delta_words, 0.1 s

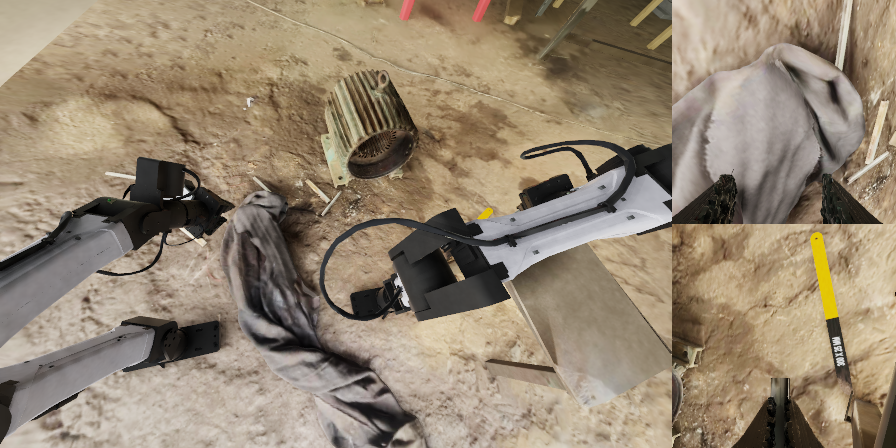R 431 370 237, 26 82 52, 46 37 -81, 6. L -230 545 285, 31 81 49, 52 -58 63, 43. Camera 651, 9 90 44, 99 -10 0

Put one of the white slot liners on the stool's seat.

R right 39 up 3 near 63 tipnear 8 cw 3 tipright 3 close 6 L left 39 down 23 near 25 tipnear 10 ccw 4 tipleft 12 close 1
